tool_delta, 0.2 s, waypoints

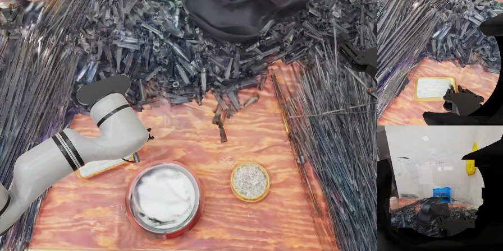R 316 658 352, -25 29 92, 97 2 26, 62. L -123 887 206, -5 99 13, 94 0 35, 19. Camera 908, 0 96 27, 100 0 0

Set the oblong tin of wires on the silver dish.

L500500500500500500498
